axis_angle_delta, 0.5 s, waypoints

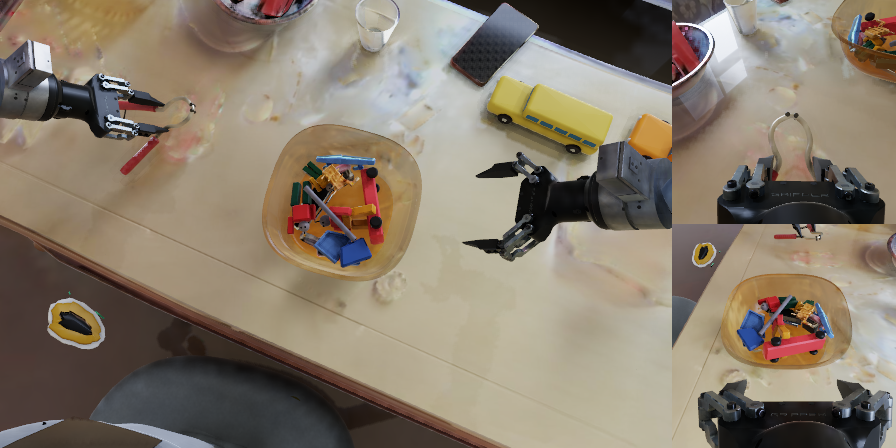R 464 -298 167, 0 65 -76, 100 0 0, 98. L 527 203 72, 35 -57 -74, -89 -44 -8, 44. Camera 205 -155 869, 26 4 -96, 24 -97 2

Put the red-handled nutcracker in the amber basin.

right position: -0.4 -1.3 0.2; rotation: 0.99 0.14 0.06 0.9; gripper: 10.3
left position: -0.7 -13.9 3.4; rotation: 0.31 0.50 0.81 24.1; gripper: 2.8
